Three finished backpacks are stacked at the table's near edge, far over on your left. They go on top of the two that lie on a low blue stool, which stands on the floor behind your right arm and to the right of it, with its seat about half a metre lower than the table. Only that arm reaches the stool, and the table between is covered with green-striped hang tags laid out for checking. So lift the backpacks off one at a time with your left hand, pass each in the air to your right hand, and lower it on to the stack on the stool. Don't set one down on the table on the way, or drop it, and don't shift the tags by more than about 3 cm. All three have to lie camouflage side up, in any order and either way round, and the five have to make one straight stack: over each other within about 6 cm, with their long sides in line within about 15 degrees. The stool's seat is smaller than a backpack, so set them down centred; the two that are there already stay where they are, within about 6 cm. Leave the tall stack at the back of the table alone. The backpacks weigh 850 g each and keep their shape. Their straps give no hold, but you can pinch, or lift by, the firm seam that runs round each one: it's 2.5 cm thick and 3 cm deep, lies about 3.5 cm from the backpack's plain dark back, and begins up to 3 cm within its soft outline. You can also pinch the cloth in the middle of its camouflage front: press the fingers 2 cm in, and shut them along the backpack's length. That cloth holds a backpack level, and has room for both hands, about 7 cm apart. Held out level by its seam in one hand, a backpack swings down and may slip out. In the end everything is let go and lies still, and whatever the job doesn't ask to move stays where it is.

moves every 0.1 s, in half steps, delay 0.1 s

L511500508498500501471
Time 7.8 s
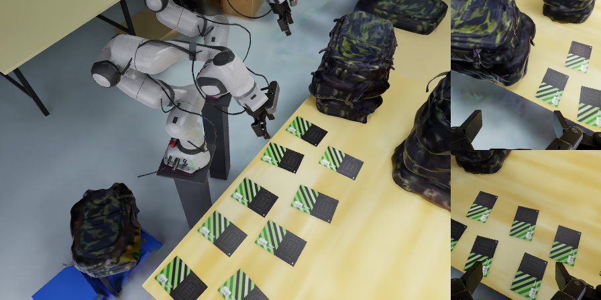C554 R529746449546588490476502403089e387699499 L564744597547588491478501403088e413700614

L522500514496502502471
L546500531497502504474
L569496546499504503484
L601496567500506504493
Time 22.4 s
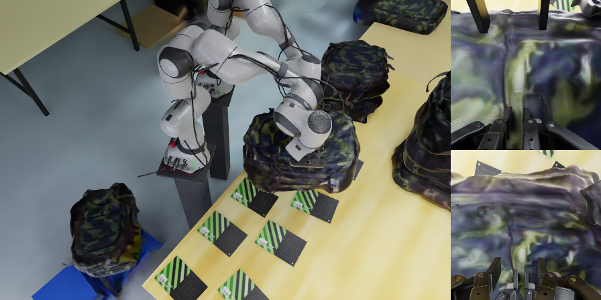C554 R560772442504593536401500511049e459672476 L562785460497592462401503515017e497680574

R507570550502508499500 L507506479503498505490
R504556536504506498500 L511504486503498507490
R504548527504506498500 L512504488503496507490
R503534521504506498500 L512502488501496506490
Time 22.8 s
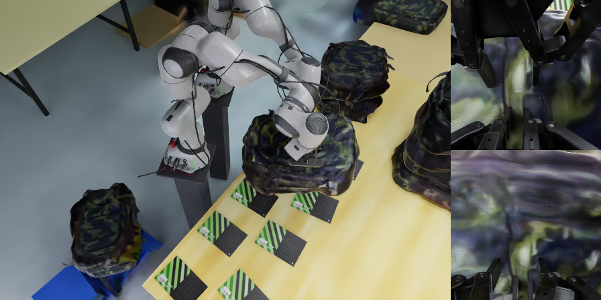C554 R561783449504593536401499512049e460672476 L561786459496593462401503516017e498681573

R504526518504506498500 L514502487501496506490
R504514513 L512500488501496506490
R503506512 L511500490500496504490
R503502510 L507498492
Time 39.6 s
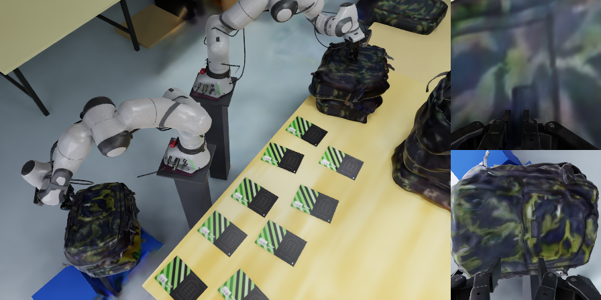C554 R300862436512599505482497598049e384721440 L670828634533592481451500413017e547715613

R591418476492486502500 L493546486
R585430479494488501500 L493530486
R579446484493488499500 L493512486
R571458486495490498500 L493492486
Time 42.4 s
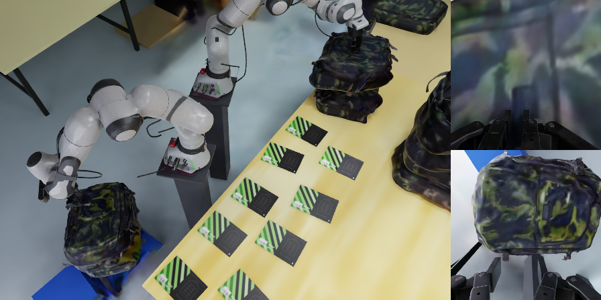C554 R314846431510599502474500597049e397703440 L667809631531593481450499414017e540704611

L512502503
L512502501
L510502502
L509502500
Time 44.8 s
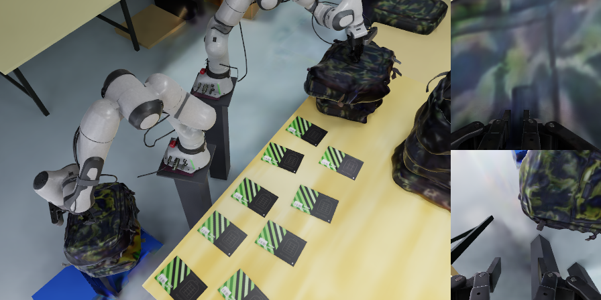C554 R346830402517598507456501590049e416689440 L657801599528593476436499423017e530692602

R676404437506474495500 L363446333502530499490
R676406437506474495500 L365448336502530499490
R678408441506476495500 L369450339502530499490
R677410443506476495500 L374452341501530497490
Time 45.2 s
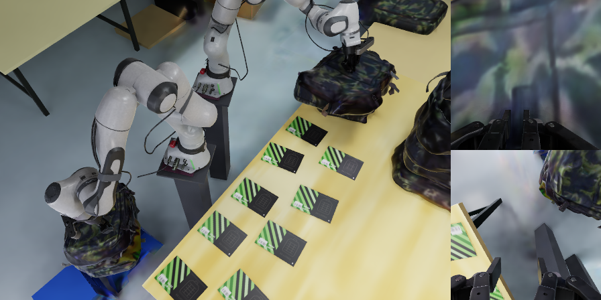C554 R371817388520597512444501583049e428681447 L642794572523593471424499435017e518684597

R678412449507474497500 L375456343501530497490
R676414455505474497500 L377460342501530497490
R676416459506474499500 L378464344501530497490
R674416465506474499500 L379468346501532497490
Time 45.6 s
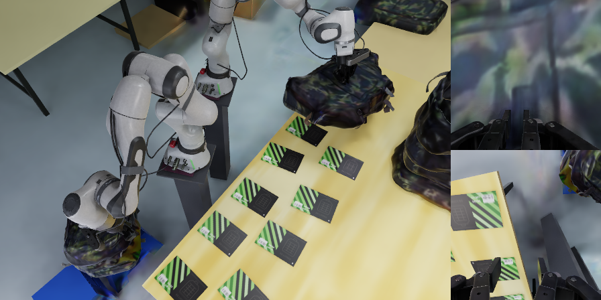C554 R398804376523596517434502575049e435677453 L626788546518593467414499449017e509679594

R674416469507476501500 L377472346502532499490
R672418474507476501500 L378476348502534499490
R672420483507476501500 L377484351502534499490
R674422491505476502500 L375488352502536499490
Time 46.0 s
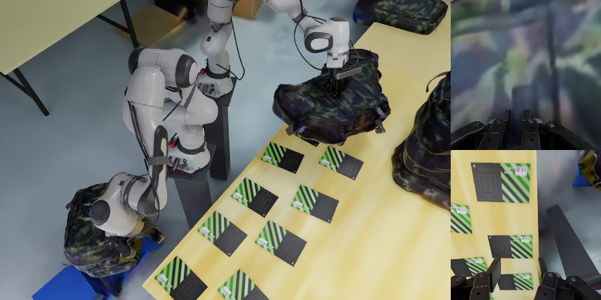C554 R426792369523595523425502566049e441675458 L611785520512592464406499466017e504677590

R677424503505478502500 L374494354502536499490
R681426510505478502500 L374496354502536499490
R684428522504480500500 L377498355502536499490
R685430528504480500500 L380500354502534499490
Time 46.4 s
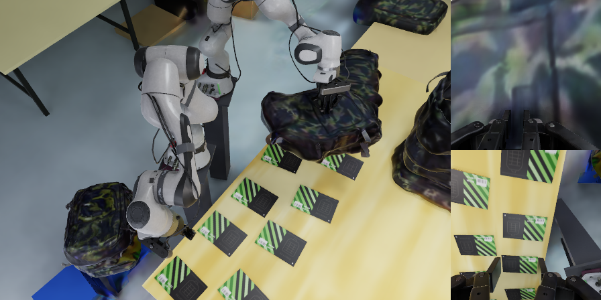C554 R454780368520594528417501555049e445673462 L592785496505592462401500486017e501677586

R683434538504480500500 L394502358500530500490
R680436546504480500500 L404504362501528502490
R679442558503480501500 L418506377501524502490
R677444568503480501500 L429506390501522502490
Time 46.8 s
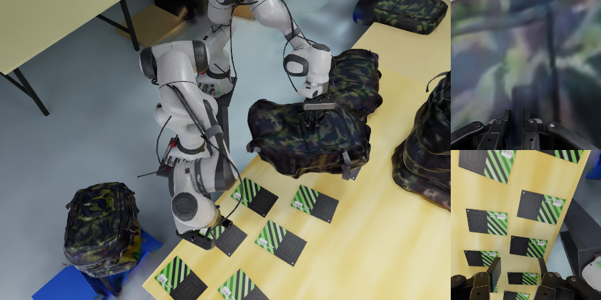C554 R483770373517593532411501545049e450673465 L575785475500593462400501503017e501678581

R671450582503480501500 L442506408501516502490
R667454592503482501500 L451504422501514502490
R659462608501482502500 L463502442501510502490
R652468617501482502500 L472500456501506502490
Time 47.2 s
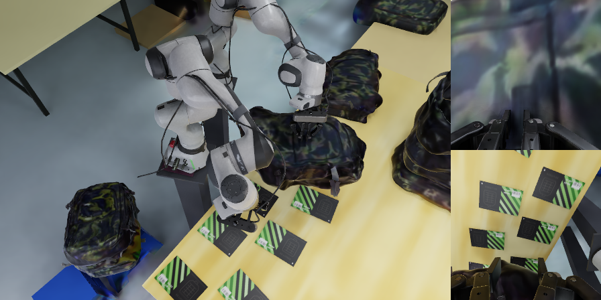C554 R511763385514593535406501534049e453672468 L565786461496593462401501512017e503681576

R643474631501484502500 L482498473
R639480640501484502500e501496530 L490498485
R632486645499484503500e502496528 L494496492
R630494650499486503500 L493496495
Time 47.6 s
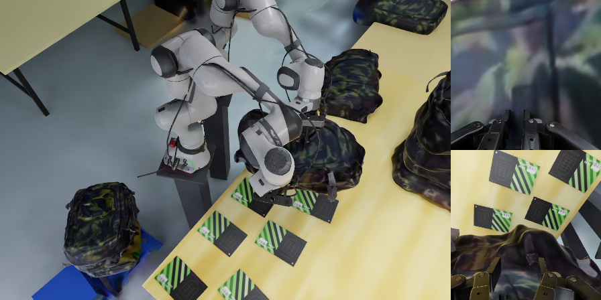C554 R535759404510592537403501524049e456672472 L563786458496592462401501514017e503682574

R628510654498486501500 L493498495
R621524653498488501500 L493498495
R589560643497494499500 L494500496
R563596639
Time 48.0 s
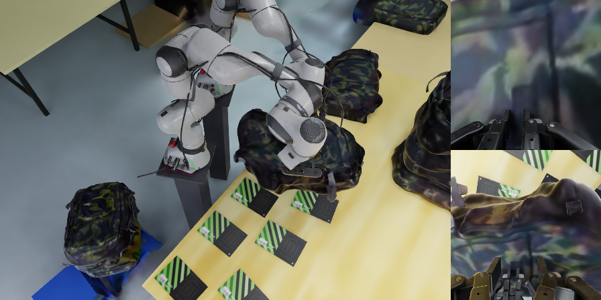C554 R555758428505592538401500514049e458672475 L563786457495593463401500514017e503682574

R533622613
R512632594
R501620566
R497608548
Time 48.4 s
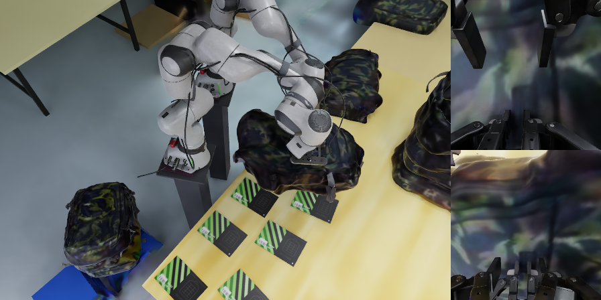C554 R562773446505592538401500512049e460672477 L562786457495593463401500514017e503682574

R498582532
R498564523
R498540514
R500526509
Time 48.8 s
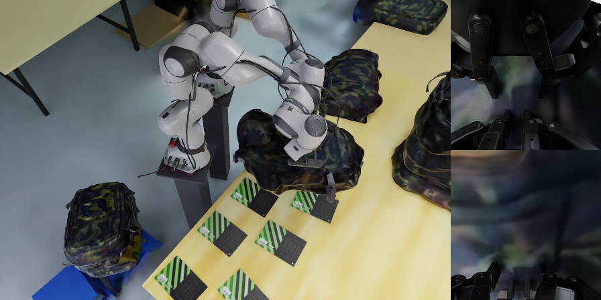C554 R562784451505592538401500513049e461672477 L562786457495593463401500514017e504682574

R498518505
R498516505
R498514505497502499460
R498514505497502499460
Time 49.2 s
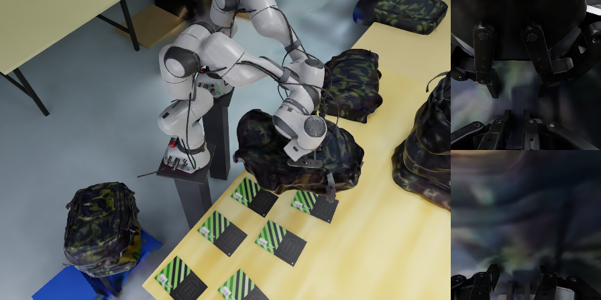C554 R562785451505592538401500514048e461672477 L562786457495593463401500514017e504682574

R498512505498500501460
R497508504498500501464
R498504501500502500474
R497502499500502500484
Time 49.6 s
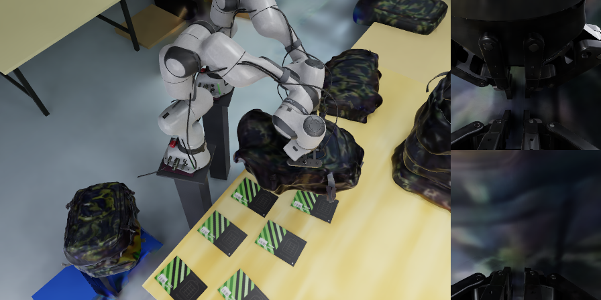C554 R562786452505593537401500514017e461672477 L562786457495593463401500514017e504682574

R496502497500502500484
R496502497500502500484
hold
hold
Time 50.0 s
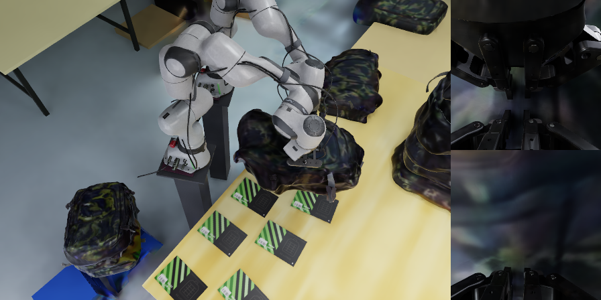C554 R562786452505593537401500514017e461672477 L562786457495593463401500514017e504682574

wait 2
L500496500
L500496500
L502496499
L502496499
L503496501
R499496498490500503490 L502496499492500502490
R499492498482500504490 L502496499484500503490
R498484496467500505490 L502496499469500504490
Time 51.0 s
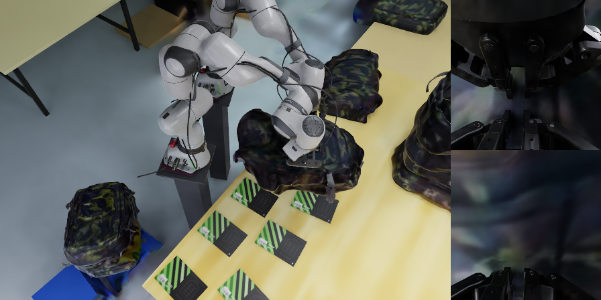C554 R562786452506593537401500515016e461672478 L562786457494592462401500515017e504682574

R496480497457498508490 L500496500457498508490
R495478503455496508490 L498498505456498506540
R495478509457496508490 L496500511461498503540
R494482510471496505490 L494502514476498501540
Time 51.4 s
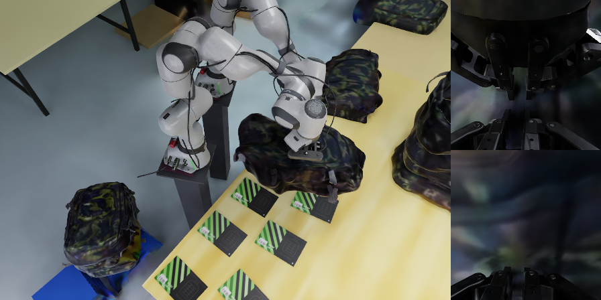C554 R562785450503598519401500516017e458672481 L563784454490582444401498515022e505682576

R496478506482494504490 L489516519490500498533
R497474504490494503490 L486518527499502498524
R505466497493494499490 L484520536504502498516
R512460497492494497490 L484514550504504500507
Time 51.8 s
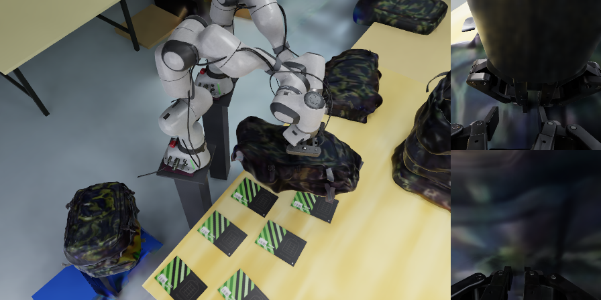C554 R560787451500599512401498516017e457671484 L565778454492576436401500513056e503680579

R514456497492494497490 L485508561505504502500
R505462487495496498490 L503514585512502501500
R494472474 L519522604516498501500
R475484448498504501490 L546530631523492502500
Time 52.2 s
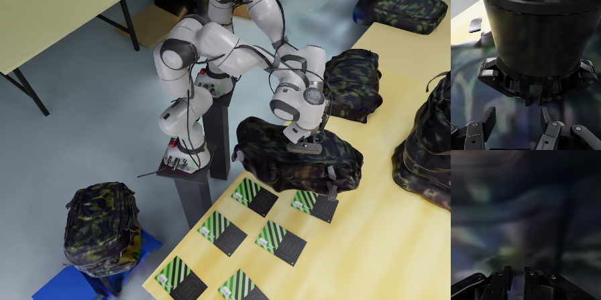C554 R561784451502600509401501515017e456671485 L567772458494576435401502512059e499678582

R460492426499506503490 L564534651529488504500
R436496395501508502490 L581536667531482505500
R418498377501508502490 L589536675532478507500
R397498356501510502490 L593542673533474508500
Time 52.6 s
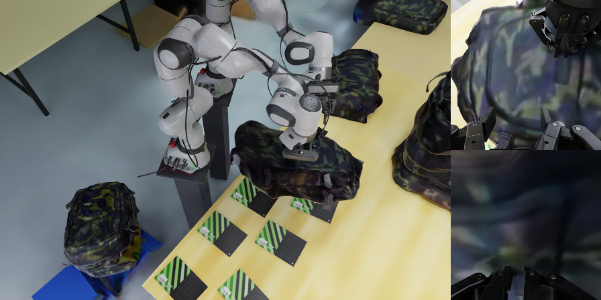C554 R556784440502600509402500522017e455671484 L581769476500581442400503504059e496675587

R384500343500510500490 L594544670533470508500
R371502340500512500490 L597548664532466511500
R365504341500512500490 L602550655530464512500
R359508346500512500490 L603556652528464513500
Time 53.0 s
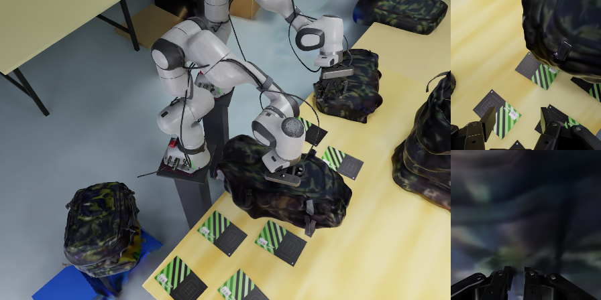C554 R539786417503600509405500532017e453671482 L598768500509588453401504487059e496674591

R355510352500512500490 L605562652525462515500
R350514359500514500490 L599576654521464516500
R347520363500514500490 L594588657519464517500
R342526372500514500490 L582602660514466515500
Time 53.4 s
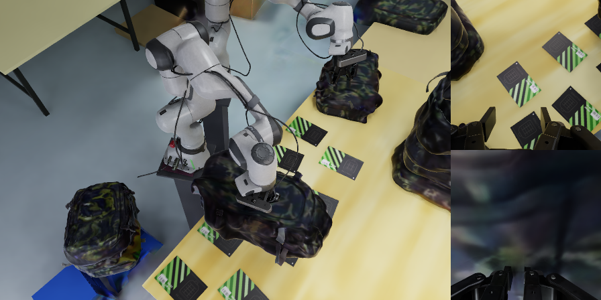C554 R516788394504600508410500543017e451671479 L615768524516592464406504467059e499675594

R336532377500514500490 L574608662511468514500
R329536390503514501490 L562614665509470514500
R321536398503512501490 L557616668507470510500
R315538412503512501490 L550620667503472507500
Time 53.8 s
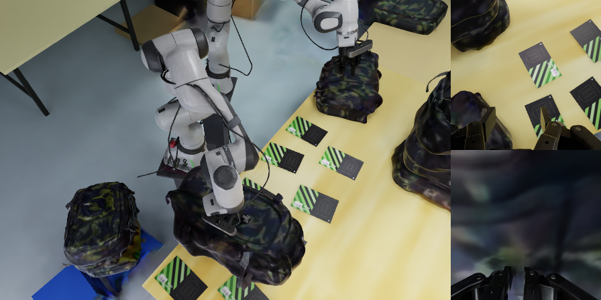C554 R490792378506600507415501553017e449671474 L627775549519594470413501450059e504677597

R310538421501512502490 L541626667503474505500
R306538434501512502490 L532630667500476504500
R303540447501512502490 L526634668497478504500
R299542462503514501490 L521634668497478504500
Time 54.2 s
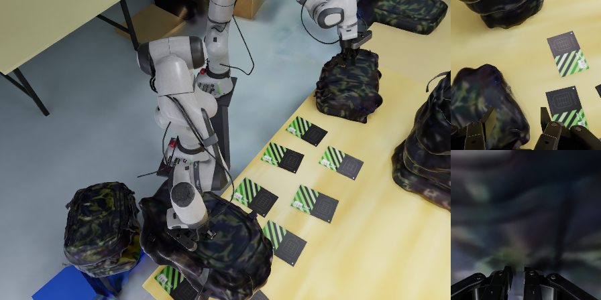C554 R461798368507600506422501563017e446672468 L637783575524593473423501436059e510679601

R296544470503514501490 L519634668496478502500
R295546486503514501490 L518634667498480501500
R295548495503516501490 L518634667498480501500
R300550510503518501490 L522632665498480501500
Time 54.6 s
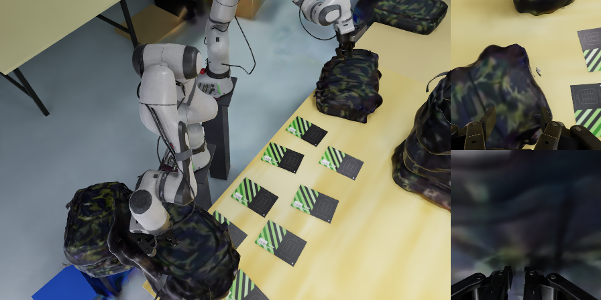C554 R429804367507600506430501572017e443673462 L642794601530592474433501425059e516682607

R304552522502518499490 L526632663497482499500
R308554540502518499490 L527626652497484499500
R310554552502520499490 L524624642497486499500
R316554569502520499490 L521616617498488501500
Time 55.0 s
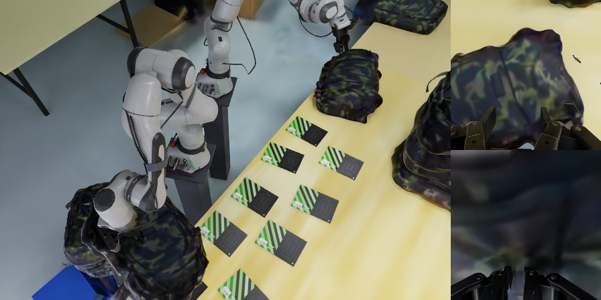C554 R400812373507600505441500581017e438675456 L646804627536590477444501417059e523687614

R319554581501520497490e468528442 L518608596498490501500
R326556595501520497490e464530444 L511596568
R331556604500520500490 L505588547499498503500
R334562612501518502490 L498580523
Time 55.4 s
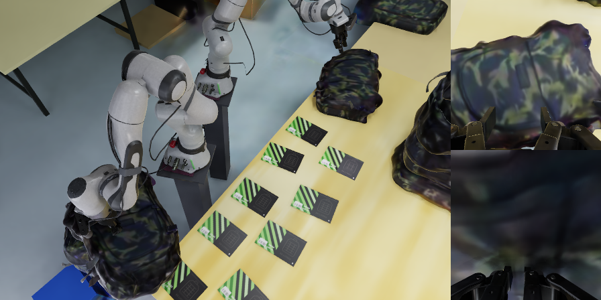C554 R374820388508600504454501589017e432678451 L650810642540589478451501413059e528693620

R336566615503518501490 L493572508
R337574619502518499490 L488570499500506504500
R338582621502518499490 L487568495501506506500
R338592621503516501490 L484568494501506506500
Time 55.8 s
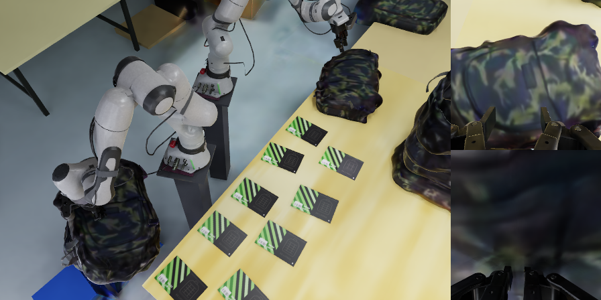C554 R352828407509600502467501594017e424683445 L652811645541589479452501412059e530695621

R343602621503514501490 L481568494501506506500
R352612616503512501490 L484562494501504506500
R357622614502510499490 L489544496
R372622602502508499490 L496520500
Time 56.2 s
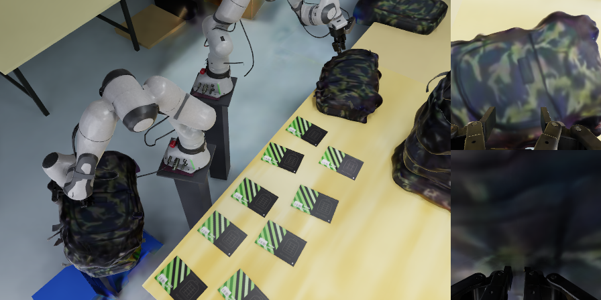C554 R331841427508600502479500598017e410693440 L650818644538590478450500413059e532697622

R383618592499506498490
R403606576 L503488501
R418594560497500499490 L503486501
R438574541 L497490499
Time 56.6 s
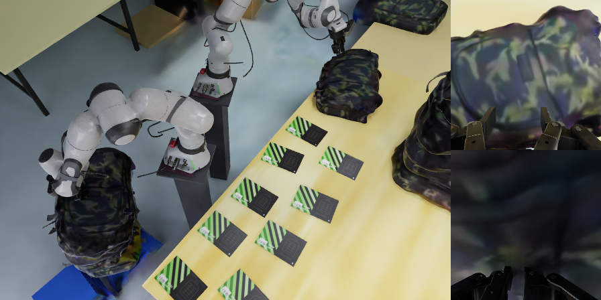C554 R316855442509600502486499599017e395707439 L650820644538590478450500414059e533698622

R453558527 L495494498
R469540513 L492496497
R482526504497494499490 L492496497
R489516501497494499490 L492496497
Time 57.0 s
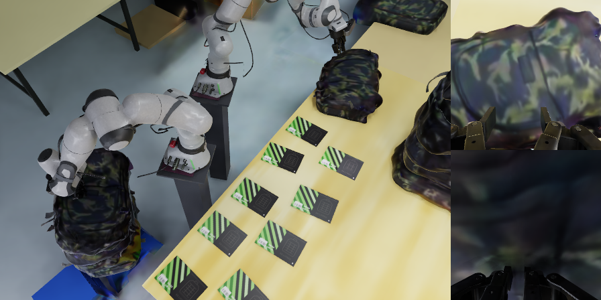C554 R309862447509600502487499599017e388714440 L651820645538590478450500414059e533698622

R494512501497494499490 L492498497
R495512503497494499490 L492500497
R497512504499494498490 L490500498
R498512505 L492500497
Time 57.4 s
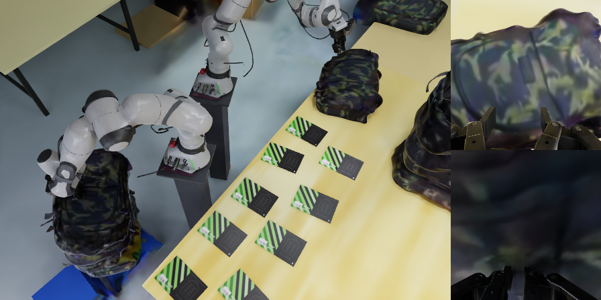C554 R309863446508600502487499599017e388715439 L650819645538590478450500414059e533698622

R498510505 L495500498
R499506503 L496500497
hold
hold
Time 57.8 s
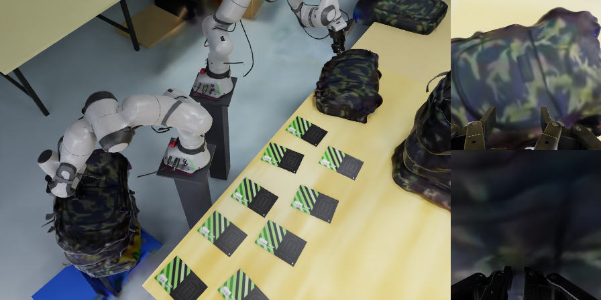C554 R308865447508600502485499599017e387716439 L650819644538590478450500414059e533697622

R503496496
R503496496
R504498498
R504498500
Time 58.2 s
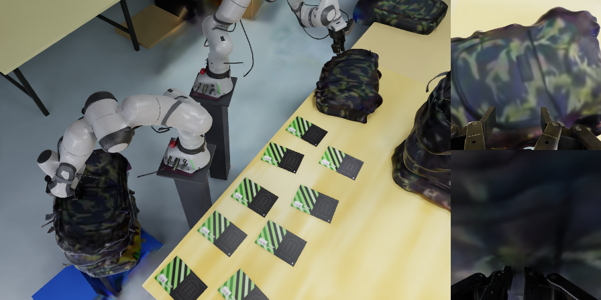C554 R308865447509600502484499599017e387716439 L649819644537590478450500414059e532697622

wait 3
R503504501 L508506498
R503510501 L515510495500496500500
R503524501 L532524484501490502500
R504538503499500498490 L549538478502484504500
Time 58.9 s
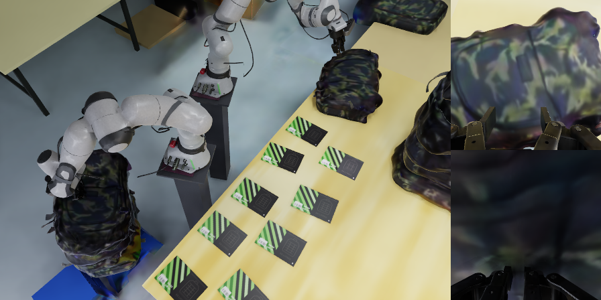C554 R308865447509600502485500599017e387717439 L649819644537590478451499413059e533698622

R497558504500500496490 L574562469504478505500
R491572504501500493490 L594584470509474505500
R480586505503500488490 L607608473512472506500
R474592501504500485490 L614624474512472506500
